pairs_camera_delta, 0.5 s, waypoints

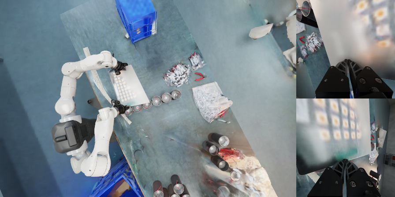R -168 77 1051, 52 -19 83, 81 -21 -55, 0. L -205 -264 1071, 33 5 94, -94 13 32, 0. Camera 1333, 0 -5 -100

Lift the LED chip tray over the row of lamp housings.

R: position x=+7 y=+15 z=-12 rotation rx=+1.8 ry=+0.7 rz=-1.0 | L: position x=+12 y=+43 z=-6 rotation rx=-1.0 ry=+0.7 rz=+1.6
